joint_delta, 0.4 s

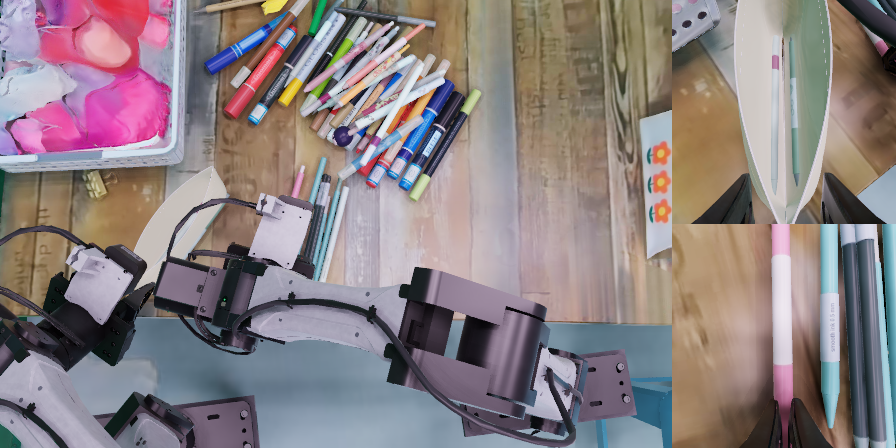R joints 68 114 72 -45 26 90, 202 79 14, 42 -13 -90, -38 -93 -5, 7. L joints 45 60 30 -57 46 84, 184 242 86, 53 -48 -70, -66 -75 1, 34. Camera 38 24 1044, 19 -2 -98, -12 -99 0

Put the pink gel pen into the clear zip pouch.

R454403647352378506493 L500500500500500500489
